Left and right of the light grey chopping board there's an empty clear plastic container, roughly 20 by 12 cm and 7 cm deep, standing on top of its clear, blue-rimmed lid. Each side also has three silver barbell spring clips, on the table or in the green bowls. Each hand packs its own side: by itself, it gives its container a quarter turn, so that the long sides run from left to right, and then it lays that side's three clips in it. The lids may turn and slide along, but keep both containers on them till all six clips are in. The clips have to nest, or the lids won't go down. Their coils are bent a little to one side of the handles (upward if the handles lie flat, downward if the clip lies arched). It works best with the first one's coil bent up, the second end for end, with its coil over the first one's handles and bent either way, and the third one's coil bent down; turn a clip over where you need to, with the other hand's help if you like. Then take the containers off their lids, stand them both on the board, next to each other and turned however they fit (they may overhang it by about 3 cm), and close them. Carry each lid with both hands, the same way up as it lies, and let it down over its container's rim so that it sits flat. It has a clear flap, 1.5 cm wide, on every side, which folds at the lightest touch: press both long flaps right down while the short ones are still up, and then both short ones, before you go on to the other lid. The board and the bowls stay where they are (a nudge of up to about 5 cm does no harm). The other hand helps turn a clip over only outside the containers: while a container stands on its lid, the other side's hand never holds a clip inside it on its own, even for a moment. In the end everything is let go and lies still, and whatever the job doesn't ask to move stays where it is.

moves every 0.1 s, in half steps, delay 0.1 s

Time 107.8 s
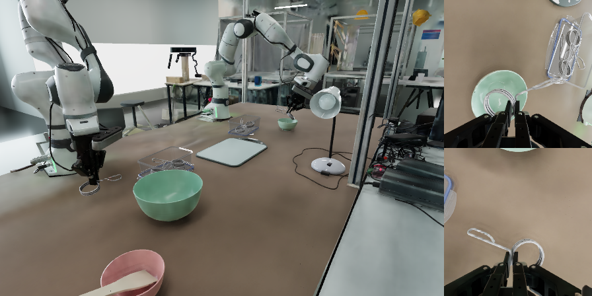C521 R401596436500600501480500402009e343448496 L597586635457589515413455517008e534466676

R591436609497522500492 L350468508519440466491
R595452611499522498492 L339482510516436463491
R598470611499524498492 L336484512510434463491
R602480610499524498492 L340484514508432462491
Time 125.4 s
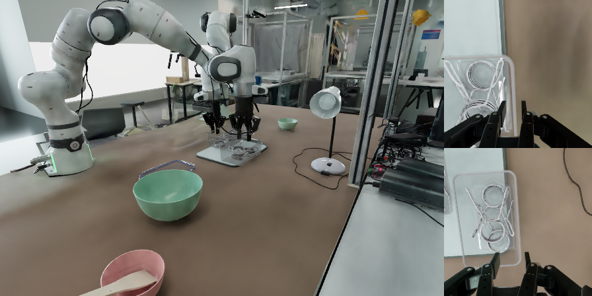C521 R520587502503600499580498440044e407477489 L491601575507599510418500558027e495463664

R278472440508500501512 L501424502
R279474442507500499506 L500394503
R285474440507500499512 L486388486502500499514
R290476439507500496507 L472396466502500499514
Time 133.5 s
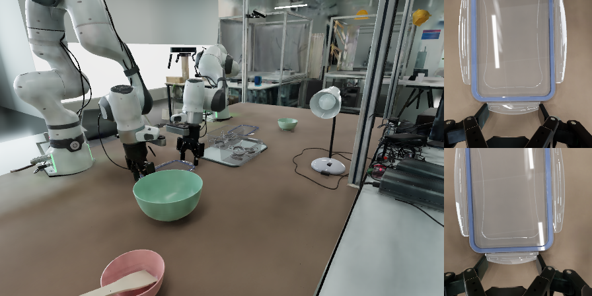C521 R428617463507599508578500437079e373454484 L463617507489598486422501563079e489516630

R495478504501500502460 L498478504501500502460
R497482505 L499484506
R494492508 L499490508
R495498509 L499494508
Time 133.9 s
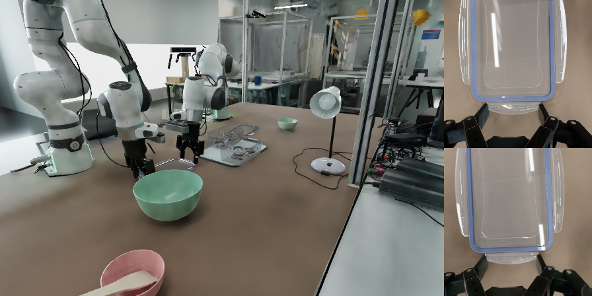C521 R428614462508599508578499437079e370452485 L463614507489598485422501563079e489515631

R495502509 L499496508
R496502508 L499496508
R495502507 L501496507
R497502505 L499494506
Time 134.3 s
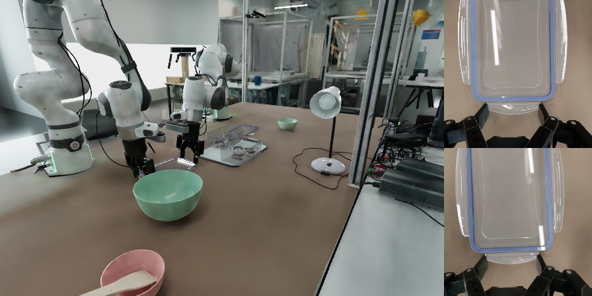C521 R428614463507599508578500437079e370452486 L463614507490598486422501563079e489514631

R497500503 L500496503
hold
hold
hold
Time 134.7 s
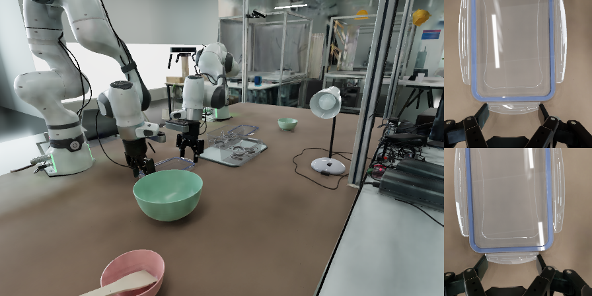C521 R428614464507599508578500437079e370452486 L463614508489599486422500563079e489513631

hold
hold
hold
R514464491496500495490 L502466493497500500490
R528426484494500490490 L501430486494500499490
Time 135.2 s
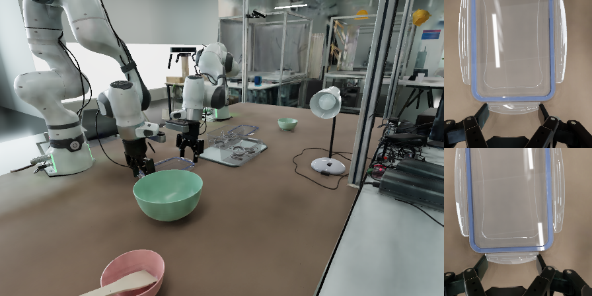C521 R427614464506599508578501437079e367451487 L463613508489598486422500563079e489512631

R527398485494500490490 L501398486
R522380492495500488490 L498380491
R511386504496500493490 L496374498
R502400512497500497490 L494374499496502501490
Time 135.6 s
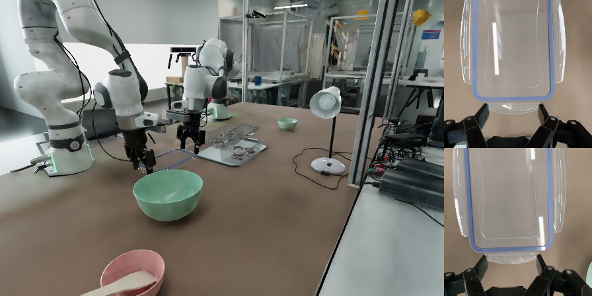C521 R429601462508599508578499437079e356449492 L465598506490598485422502563079e490506633

R516430526500500503490 L516394510
R531458540502498506490 L539414519496500501490
R557486549504496507490 L567450533
R576504554505494509490 L587476542498496501490
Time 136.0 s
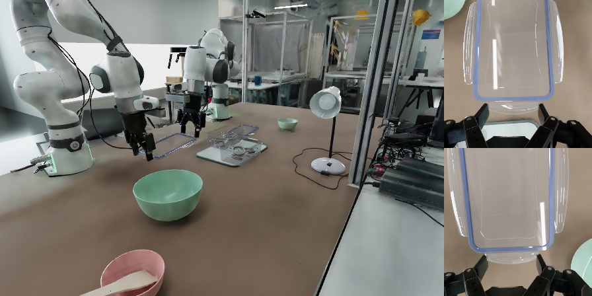C521 R432590465508599507577499436079e347448497 L467583508489598484423502564079e492496636

R593516555505494509490 L602496545500494500490
R600526554505492509490 L609508547500492500490
R607534554505490509490 L615510547497492500490
R609536552505490509490 L615508547497492500490
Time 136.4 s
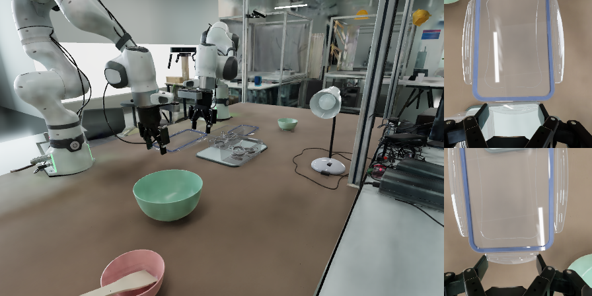C521 R444588472506600507577500436079e353448496 L480584516489598486423501564079e498487641

R609536552505490506490 L615506547497492500490
R609534552505492506490 L615502547497492500490
R608534551505492506490 L614500546497492500490
R606532549505492506490 L614498546497492500490
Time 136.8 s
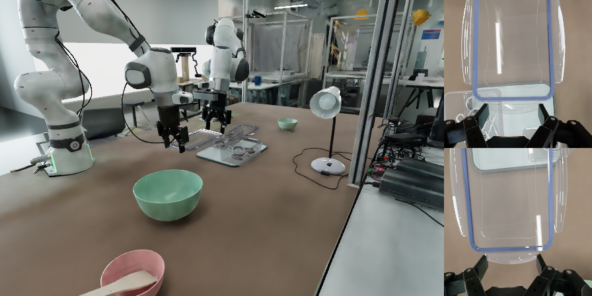C521 R458589477506600507578500438079e363450492 L493586522489598486422500562079e503481645

R606534549505492506490 L614498546497492500490
R606534549505492506490 L615498547497492500490
R606536549505492506490 L615498547497492500490
R606536549505492506490 L615498547497492500490
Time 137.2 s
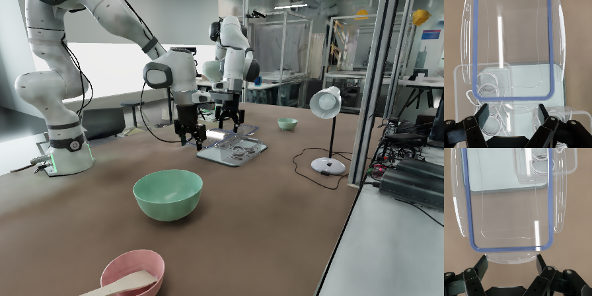C521 R475590485505600508579501439079e376454489 L509587530489598486421500561079e509476650

R607538546505492506490 L615498547497492500490
R607538546502492506490 L614498546497492500490
R607532544504492505490 L614500546499492498490
R608526542503492503490 L612504547499492498490
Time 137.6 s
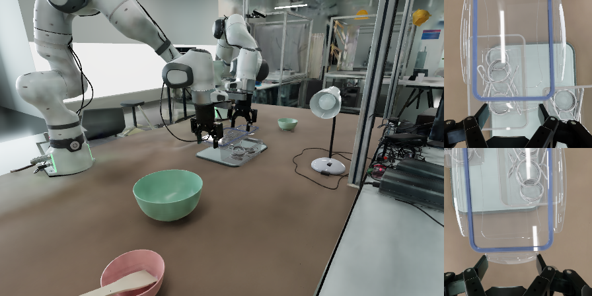C521 R488590491505600508580501440079e385459488 L522588536489599487420500560079e513473654

R595514530503492500490 L590508536499494498490
R581506519500494497490 L573514528497494500490
R553510508500494497490 L546510514
R533514501 L526504507
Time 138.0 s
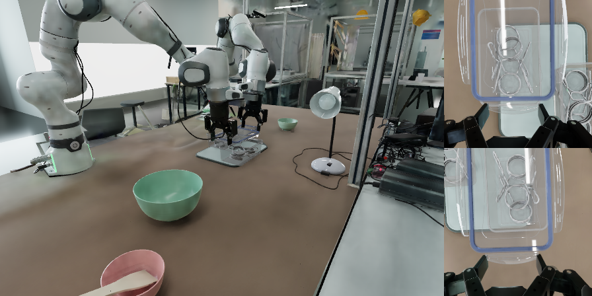C521 R500588496506599509581500441079e392464488 L533590542490599487419500559079e517472656

R519520497 L515500503
R515522496 L511496501
R515522496 L511496501
R515522496 L511496501
R515522496 L511498501
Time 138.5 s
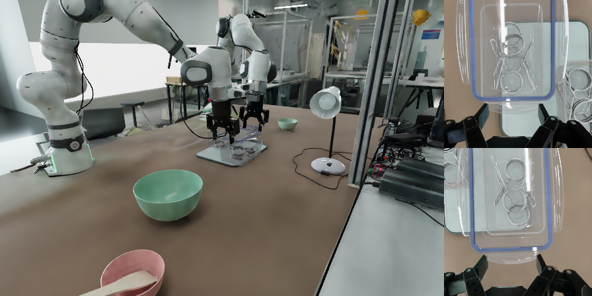C521 R502588496506600508581500442079e394465488 L534590542490598486419500558079e517472657

R514518498 L513498503
R512510498 L510500502
R507504499 L507500502
hold
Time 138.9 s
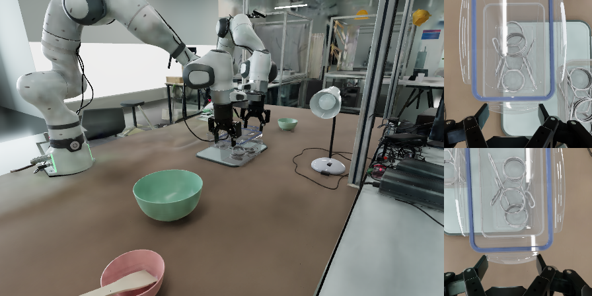C521 R504591496506599508582500443079e396466487 L536590542490598486418500557079e517472657

R499496498
R496496498
R496496498
R496496498
R494496499
R494496499
R494496499
R494496499
R494498499
R498506507 L502510506
R500514513 L505518512
R503524516500502500490 L507528515502502499490
R505534519 L510536518
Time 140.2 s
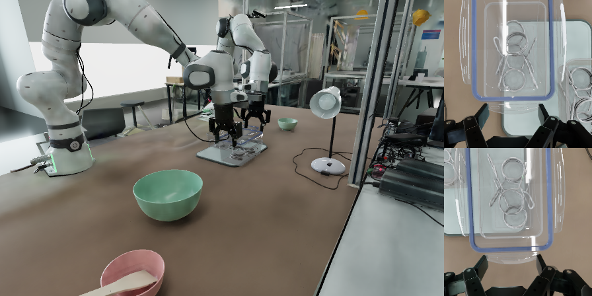C521 R504591496506599509582500443079e396467487 L536591543490598485418501557079e518472657

R507542518 L512538514
R506548513 L512542511
R505542509 L512534505
R504530505 L511528501
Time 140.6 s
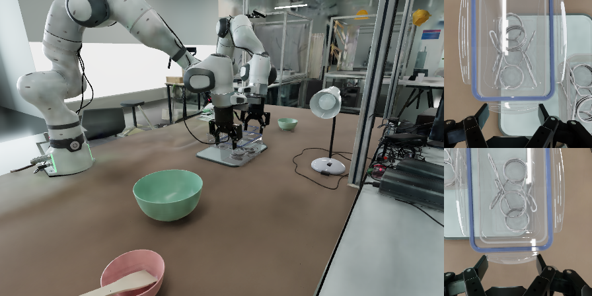C521 R504595498507599509583500444079e397468488 L536594545491598485418500557079e518472657

R503520500 L510522497
R504514499 L512518495
R504512499 L510516494
R503512500 L509512495
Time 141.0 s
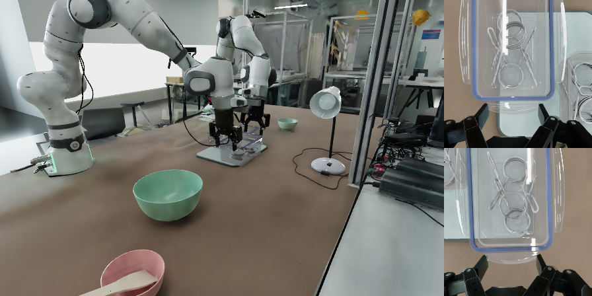C521 R505596499507599509582500443079e398468488 L536596545491598485418501557079e518472656

R502512499 L509508495
R502512499 L509504495
R502512499 L509504495
R502512499 L509504495
R502512499 L509504495
R502512499 L509504495
R502512499 L509504495
R502512499 L509504495
R502514499 L509504495
R502514499 L509504495
R502514499 L509504495
R502514499498506504490 L509504495500506500490
R502514499498508504490 L509504495500508500490
R502514499498508504490 L507504496500508500490
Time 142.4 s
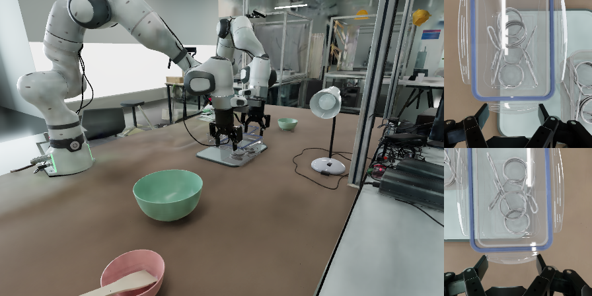C521 R505596499507599509582499443079e398468488 L537597545491598485418501557079e518473656

R500514497498508504490 L506504495501508502490
R499514496498506504490 L503504495501506502490
R499514496498506504490 L502504493501506502490
R499514496498506504490 L502504493501506502490
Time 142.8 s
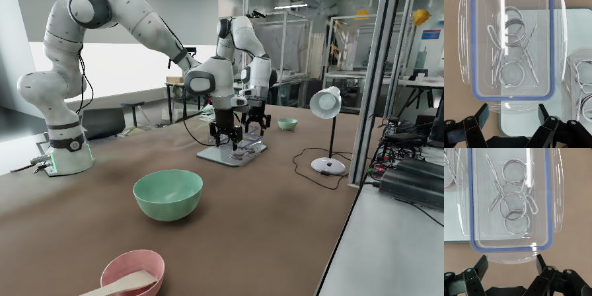C521 R505596499508599509582499443079e398468488 L537597546491598485418501558079e518473656

R499514496498506504490 L502504493
R499514496498506504490 L502504493
R499514496498506504490 L502504493
R499514496498506504490 L502504493
R499514496498506504490 L502502493
R499514496498506504490 L502502493
R498514494498506504490 L502502493
R498514494498506504490 L502502493
R498514494498506504490 L502502493501506502490
R498514494498506504490 L502502493501506502490
R498514494498506504490 L502502493501506502490
R498514494498506504490 L502502493501506502490
R498514494498506504490 L502502493501506502490
R498514494498506504490 L502502493501506502490
R498514494498506504490 L502502493501506502490
R498514494498506504490 L502502493501506502490
R498514494498506504490 L502502493501506502490
R498514494498506504490 L502502493501506502490
R498514494498506504490 L502502493501506502490
R498514494498506504490 L502502493501506502490
R498514494498506504490 L502502493501506502490
R498514494498506504490 L502502493501506502490
R498514494498506504490 L502502493501506502490
R498514494498508504490 L502502493501506502490
R498514494498508504490 L502502493501508502490
R498514494498508504490 L501502494501508502490
R499514493498508504490 L499502493501508502490
R499514493498506504490 L499502493501506502490
R499514493498506504490 L499502493501506502490
R499514493498506504490 L499502493501506502490
R499514493498506504490 L499502493501506502490
R499514493498506504490 L499502493501506502490
R499514493498506504490 L499502493501506502490
R499514493498506504490 L499502493501506502490
R499514493498506504490 L499502493501506502490
R499514493498506504490 L499502493501506502490
R499514493498506504490 L499502493501506502490
R499514493498506504490 L499502493501506502490
R499514493498506504490 L499502493501506502490
R499514493498506504490 L499502493501506502490
R499514493498506504490 L499502493501506502490
R499514493498506504490 L499502493501506502490
R499514493498506504490 L499502493501506502490
R499514493498506504490 L499502493501506502490
R499514493498506504490 L499502493501506502490
R499514493498506504490 L499502493501506502490
R499514493498506504490 L499502493501506502490
R499514493498506504490 L499502493501506502490
R499514493498506504490 L499502493501506502490
R499514493498506504490 L499502493501506502490
R499514493498506504490 L499502493501506502490
R499514493498506504490 L499502493501506502490
R499514493498506504490 L499502493501506502490
R499514493498506504490 L499502493501506502490
R499514493498506504490 L499502493501506502490
R499514493498506504490 L499502493501506502490
R499514493498506504490 L499502493501506502490
R499514493498506504490 L499502493501506502490
R499514493498506504490 L499502493501506502490
R499514493498506504490 L499502493501506502490
R499514493498506504490 L499502493501506502490
R499514493498506504490 L499502493501506502490
R499514493498506504490 L499502493501506502490
R499514493498506504490 L499502493501506502490
R499514493498506504490 L499502493501506502490
R499514493498506504490 L499502493501506502490
R499514493498506504490 L499502493501506502490
R499514493498506504490 L499502493501506502490
R499514493498506504490 L499502493501506502490
R499514493498506504490 L499502493501506502490
R499514493498506504490 L499502493501506502490
R499514493498506504490 L499502493501506502490
R499514493498506504490 L499502493501506502490
R499514493498506504490 L499502493501506502490
R499514493498506504490 L499502493501506502490
R499514493498506504490 L499502493
R499514493498506504490 L499502493
R499514493498506504490 L499502493
R499514493498506504490 L499502493
R498514491498506504490 L499502493
R498514491498506504490 L499502493
R499514493498506504490 L499502493
R498514491498506504490 L499502493
R498516491498506504490 L498504491
R498520491498504504490 L498506491501502502490
R498524488498502504490 L499506490
R498528488 L498508488501500502490
R498528488 L498508488
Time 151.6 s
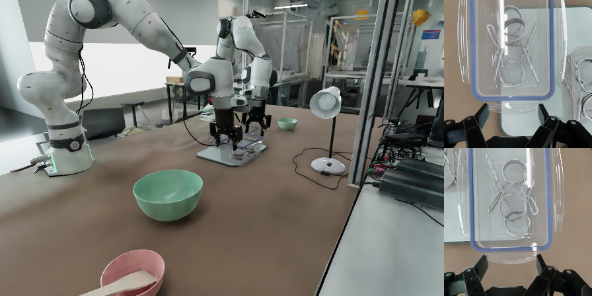C521 R505596500507599509582499442079e399469488 L538597546491598485419501558079e519473656

R498524488 L498506488
R498522488 L498504488
R498518488 L500504487
R500518487 L500504487
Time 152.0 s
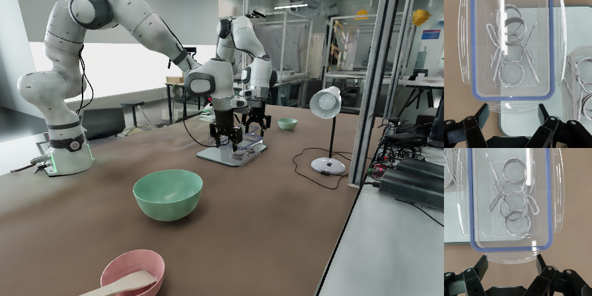C521 R505597500507599509582499442079e399469488 L538597546490599486419501558079e519473656

R500518487 L500504487
R500518487 L500504487
R498518488 L500504487
R498518488 L500504487
R498518488 L500502487
R498518488 L500502487
R498518488 L500502487
R498518488 L498504488
R498522488 L498506488
R498524488 L500508487
R498528488 L500512487
R500532487 L500514487
R500532487 L500514487
R500532487 L501514486
R500528487 L501512486
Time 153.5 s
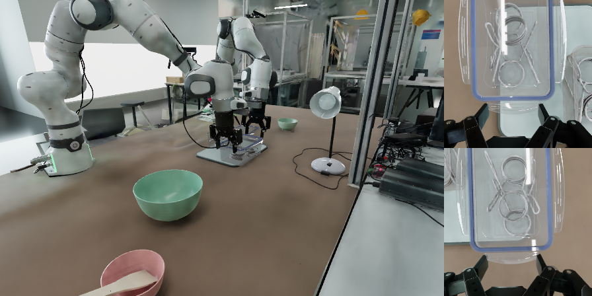C521 R505599500507599509582500442079e400470488 L537599546490599486419500558079e519474655

R500524487 L501508486
R500520487 L501508486
R500520487 L500508487
R500520487 L500508487
R500520487 L500508487
R500520487 L500508487
R500520487 L500508487
R500520487 L500508487
R500520487 L500508487
R500520487 L500508487
R500520487 L500508487
R500520487 L500508487
R499520493 L499508493
R500520500 L500508500
R500520500497500503514 L500508500501500502514
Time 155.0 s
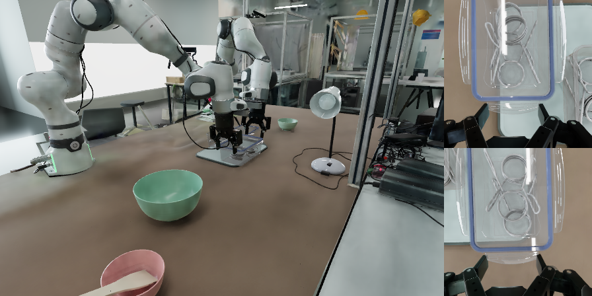C521 R505600499507599509582500442079e400470488 L537599546490598486419500558079e519474655

R500520500497500503509 L500508500501500502508
R500520500497500503509 L500508500501500502508
R500518500497502503505 L499506498501500502506
R506514510 L489502491
